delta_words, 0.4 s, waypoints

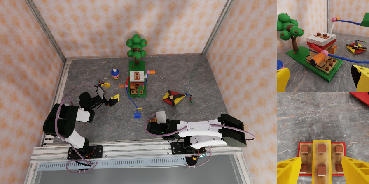R 128 905 328, -10 78 62, 99 -1 17, 62. L -154 803 498, 77 2 63, 63 1 -78, 92. Camera 956, 0 85 52, 100 0 0

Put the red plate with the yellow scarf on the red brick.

R left 1 down 13 away 7 tipaway 1 cw 1 close 1 L tipaway 0 open 1
